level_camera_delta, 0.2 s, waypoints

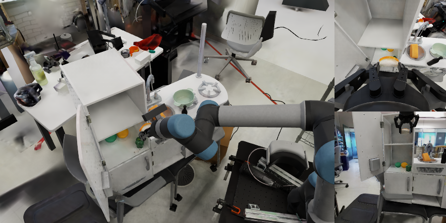R -75 817 647, -43 74 52, 77 1 63, 51. Camera 1312, 0 74 68, 100 0 0

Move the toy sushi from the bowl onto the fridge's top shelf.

R421516558506498505461
